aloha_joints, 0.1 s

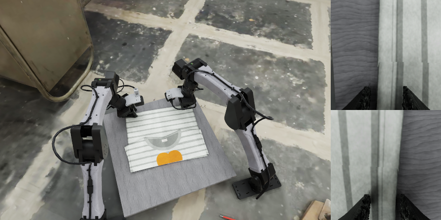R joints 22 135 129 -82 -9 -64, 422 -130 93, -3 16 -99, 100 -7 -4, 33. L joints -17 139 131 -77 31 74, 442 104 93, -8 -50 -86, -100 7 6, 33. Camera -118 107 939, 53 -15 -83, -27 -96 0
[-0.304, 2.428, 2.281, -1.336, 0.536, 1.288, 0.36, 0.378, 2.364, 2.255, -1.429, -0.155, -1.121, 0.35]

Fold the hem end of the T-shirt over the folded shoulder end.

[-0.310, 2.396, 2.203, -1.263, 0.507, 1.284, 0.20, 0.380, 2.340, 2.207, -1.369, -0.152, -1.111, 0.20]
